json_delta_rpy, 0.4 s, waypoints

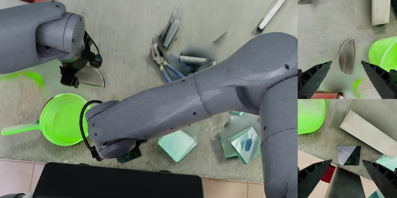R 123 56 38, -10 -5 -99, 45 -89 0, 78. L 326 196 62, -2 1 -100, -99 17 2, 78. Camera 93 -16 903, 19 2 -98, 9 -100 0

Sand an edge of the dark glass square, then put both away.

{"right": {"position": {"x": 2.0, "y": -4.8, "z": -26.2}, "rotation": {"roll": 0.0, "pitch": 0.1, "yaw": 0.1}}, "left": {"position": {"x": 0.5, "y": -1.5, "z": -48.6}, "rotation": {"roll": -0.1, "pitch": 1.5, "yaw": 0.0}}}
